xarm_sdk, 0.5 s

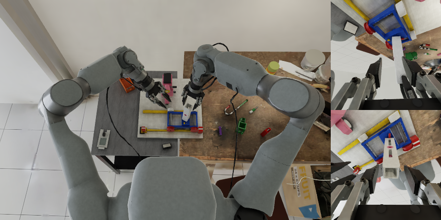R 464 -86 201, -23 15 -96, -52 -85 -1, 49. L 488 12 177, -37 -61 -70, 86 -51 0, 36. Camera -7 4 1229, 40 2 -91, 1 -100 -1
right.set_servo_cartesian([464.4, -85.9, 200.7, -179.2, 15.8, -31.1])
right.set_gripper_position(413)
left.set_servo_cartesian([487.7, 11.6, 176.5, -179.7, 45.7, 59.6])
left.set_gripper_position(303)

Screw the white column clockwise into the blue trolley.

right.set_servo_cartesian([462.3, -83.5, 192.4, -179.2, 15.9, -31.0])
right.set_gripper_position(424)
left.set_gripper_position(309)
